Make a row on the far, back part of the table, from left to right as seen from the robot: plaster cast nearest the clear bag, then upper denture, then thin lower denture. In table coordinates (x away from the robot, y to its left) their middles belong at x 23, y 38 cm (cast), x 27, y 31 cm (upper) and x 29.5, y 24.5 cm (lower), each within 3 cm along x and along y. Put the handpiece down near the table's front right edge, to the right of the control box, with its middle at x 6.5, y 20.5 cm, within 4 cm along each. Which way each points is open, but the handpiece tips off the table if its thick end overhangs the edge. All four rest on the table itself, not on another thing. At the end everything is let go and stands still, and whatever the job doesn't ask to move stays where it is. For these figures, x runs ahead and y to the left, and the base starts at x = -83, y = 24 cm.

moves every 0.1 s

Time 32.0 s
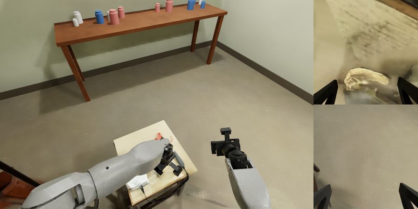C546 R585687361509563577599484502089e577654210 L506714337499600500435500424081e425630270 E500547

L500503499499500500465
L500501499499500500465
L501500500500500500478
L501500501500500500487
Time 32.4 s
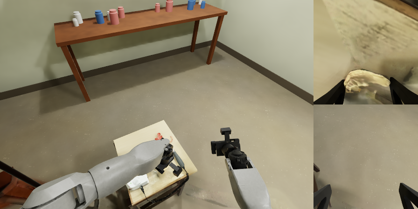C546 R585687361509563577599484502089e577654210 L506715337499600500435499424059e425630270 E500547

L501500500500500500487
L501500500500500500487
L504499498
L507498496
L509491494
L510484493
L507479497
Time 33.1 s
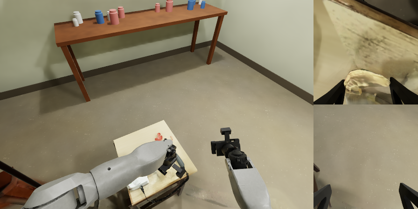C546 R585687361509563577599484502089e577654210 L510712334499600499434499425059e426630271 E500547

L502478500
L499486501
L496492504
L496497504
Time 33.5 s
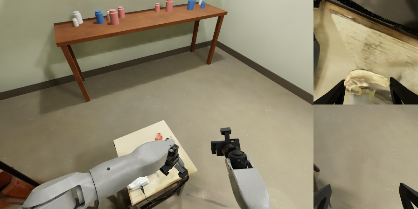C546 R585687361509563577599484502089e577654210 L512708332499600499434499425059e425630271 E500547

L496498503
L498498503
L499498502
hold
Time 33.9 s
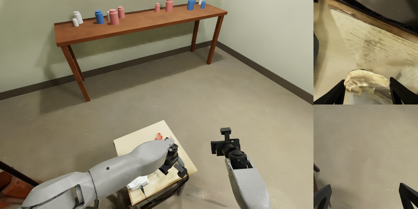C546 R585687361509563577599484502089e577654210 L511708333499600499434499425059e425629271 E500547

hold
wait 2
L499493501
L498485502
L491481513
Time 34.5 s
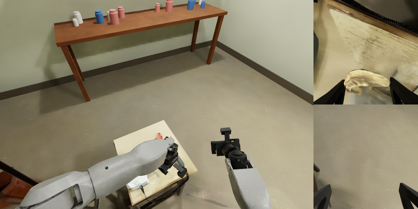C546 R585687361509563577599484502089e577654210 L510705333498600499434498425059e424628272 E500547

L485481524
L473487538
L465495546
L461499548
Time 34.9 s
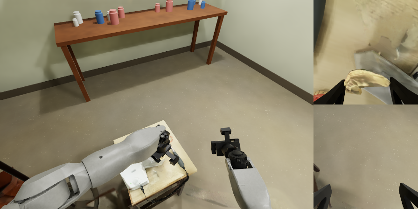C546 R585687361509563577599484502089e577654210 L500701347498600499434498425059e421624276 E500547

L462500548
L465500547
L466500547
L475507537
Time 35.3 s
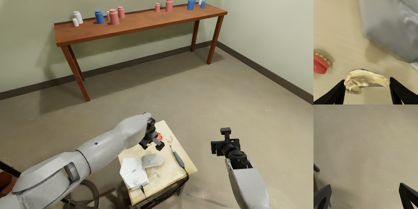C546 R585687361509563577599484502089e577654210 L483702365497600499435497424059e422620281 E500547

L485514528
L498523512
L505526504
L506523498
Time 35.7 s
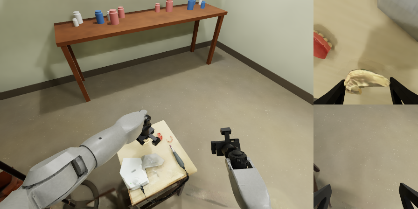C546 R585687361509563577599484502089e577654210 L480708373499600500435499424059e427619284 E500547

L506518496
L504513496
L503510497
L503507497500501499515
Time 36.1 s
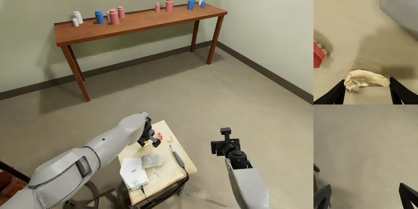C546 R585687361509563577599484502089e577654210 L481712373499600500435499424060e429620284 E500547

L504505496500501499515
L504504496500501499512
L503504496
L503503497
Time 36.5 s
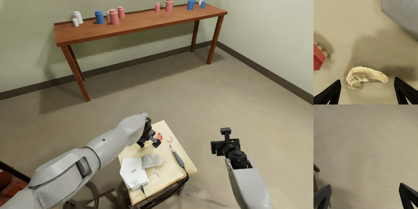C546 R585687361509563577599484502089e577654210 L481713372500600500435500424072e429621283 E500547

L503503497
L502502497
L501501498
hold
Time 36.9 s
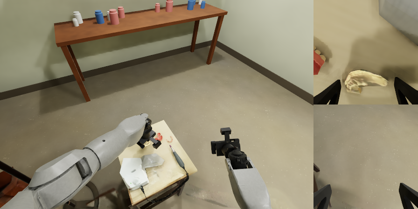C546 R585687361509563577599484502089e577654210 L482713372500600500435500424072e429621283 E500547

hold
hold
L500492500
L500483501
L502472500
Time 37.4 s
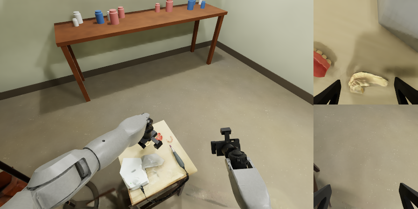C546 R585687361509563577599484502089e577654210 L484710370500600500433500426072e428621283 E500547

L498466501
L509470495500502500500
L521474492501505500500
L539486482501509500493
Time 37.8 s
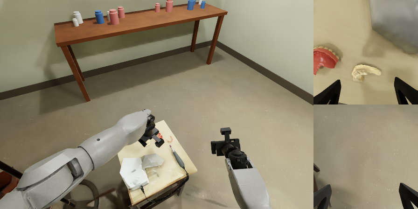C546 R585687361509563577599484502089e577654210 L488701367499600500430499428071e424619283 E500547

L551493475500511500493
L557499469500512500490
L561497470500512499495
L559498470500512499492
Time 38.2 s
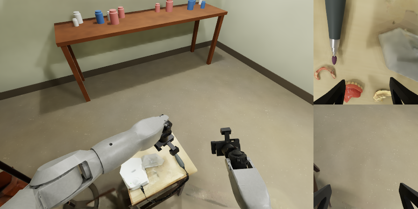C546 R585687361509563577599484502089e577654210 L508699357499600501420500440058e431621283 E500547

L557499469499512500495
L551502471499511500494
L547503475500510500500
L531509484500506500500
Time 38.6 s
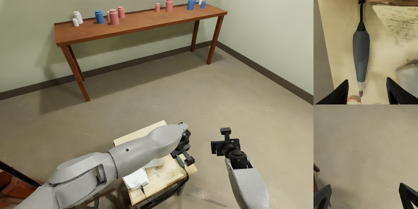C546 R585687361509563577599484502089e577654210 L527700346499600500412499452051e440624284 E500547

L518515490500503500500
L506516496
L499516498
L498510500
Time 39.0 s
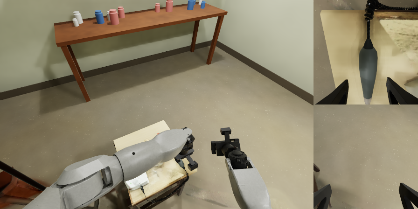C546 R585687361509563577599484502089e577654210 L530706344498600500411499454051e443625283 E500547

L498504501
hold
L502499499
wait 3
L502506498500502499500
L503512496500503499500
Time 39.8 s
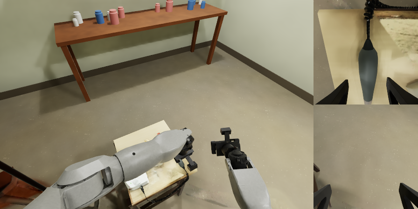C546 R585687361509563577599484502089e577654210 L530707344499600501411500455051e444626283 E500547

L502515497
L500516497
L499512499
L499508500
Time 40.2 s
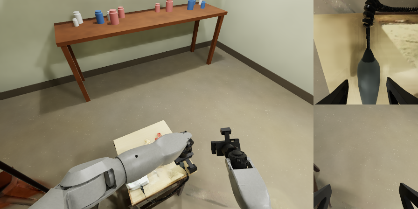C546 R585687361509563577599484502089e577654210 L531712344499600500410500456051e446627282 E500547

L499504500500500500464
L499502500500500500464
L500501499500500500478
L500502499500500500488
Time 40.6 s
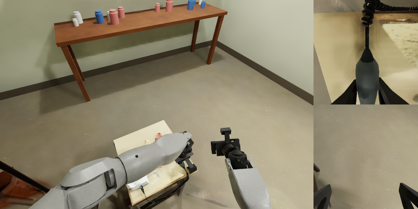C546 R585687361509563577599484502089e577654210 L530713344499600500410500456028e446627282 E500547

L499502499500500500488
L500501499500500500488
L499493499
L499485500
L500479500
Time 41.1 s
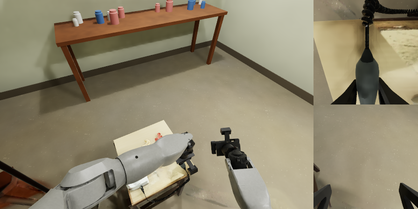C546 R585687361509563577599484502089e577654210 L532711341499600500409499458028e445627282 E500547

L499477503
L497484505
L498489508
L498492508
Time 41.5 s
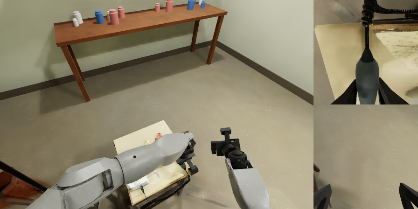C546 R585687361509563577599484502089e577654210 L531708341499600499409499458028e444626282 E500547

L499493506
L499494505
L499496503
hold
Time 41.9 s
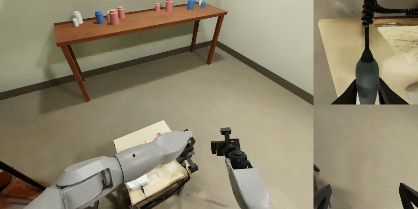C546 R585687361509563577599484502089e577654210 L531706342499600500410499457028e443626282 E500547

hold
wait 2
L500493499500499500490
L499485499500498500490
L498483497500491500490
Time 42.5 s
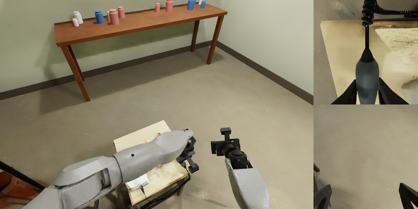C546 R585687361509563577599484502089e577654210 L531703341499600500411499454028e442626282 E500547

L496484495500484500490
L494492490500478500490
L492500484499474500490
L491507478498473500490
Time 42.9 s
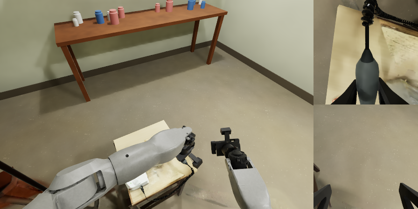C546 R585687361509563577599484502089e577654210 L528698340499600501431500427028e439627280 E500547

L491508477498473500490
L491505481499473500490
L491504483500473500490
L491503484500473500490
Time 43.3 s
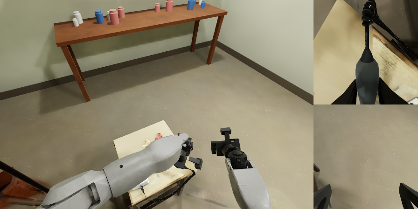C546 R585687361509563577599484502089e577654210 L525699333500600499465499406028e436633272 E500547

L492503483500473500490
L492504482499473501490
L492504482499473500490
L494513483499478500490
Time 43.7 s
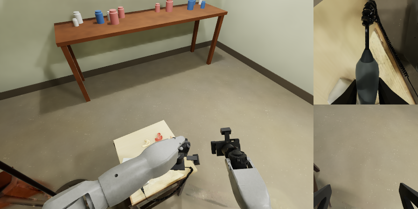C546 R585687361509563577599484502089e577654210 L520698331499600500499500400028e436638264 E500547

L495522483500479500490e551546421
L503535476498483499490e554540427
L504544475497487499490e553533434
L501544480497491500490e546524446
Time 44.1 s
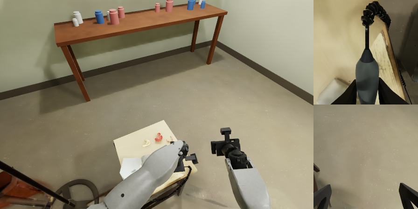C546 R585687361509563577599484502089e577654210 L519704330500600501513501401028e447647248 E500547

L501539482496495500490e538517459
L505527484497499500490e528510472
L508515488
L508505495500501499515
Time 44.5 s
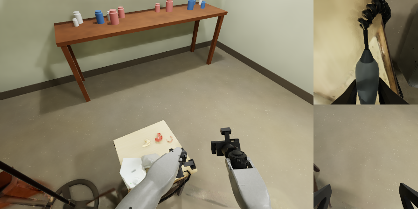C546 R585687361509563577599484502089e577654210 L519713326499600499516499401029e456651238 E500547

L504504496499501500515e516503488
L502503497499500500512e515503489
L505504494
L507505491
